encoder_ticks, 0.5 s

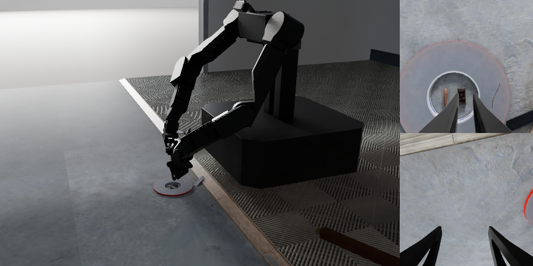R joints -42 26 90 -73 77 53 -24, 386 -176 95, 13 -2 -99, 17 99 0, 61. L joints 28 0 -25 33 -24 -48 -17, 414 33 40, 11 -43 -90, -95 -30 3, 18. Camera 900 1687 883, -32 -88 -34, -94 34 0
1572,2344,3075,1214,2922,2651,1777,61,2365,2044,1769,2429,1781,1503,1849,18

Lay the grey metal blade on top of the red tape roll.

1572,2344,3075,1214,2922,2651,1777,61,2395,1985,1456,2568,1596,1325,2037,39
